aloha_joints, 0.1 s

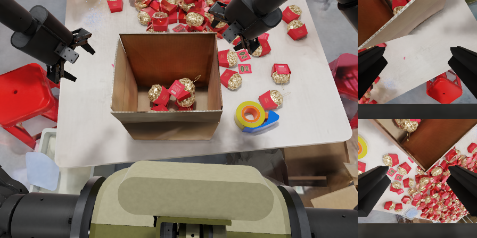R joints 23 88 27 -63 83 105 -79, 471 -81 428, 38 18 -91, 54 75 37, 72. L joints -37 55 -6 -98 -118 100 52, 389 306 390, 19 -12 -97, -83 51 -23, 76. Camera 22 10 978, 35 4 -94, 5 -100 -2
[-0.647, 0.963, -0.111, -1.711, -2.051, 1.750, 0.909, 0.97, 0.400, 1.537, 0.468, -1.097, 1.449, 1.836, -1.384, 0.92]

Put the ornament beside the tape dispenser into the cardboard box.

[-0.647, 0.963, -0.111, -1.711, -2.051, 1.750, 0.909, 1.00, 0.380, 1.523, 0.451, -1.090, 1.463, 1.824, -1.392, 1.00]
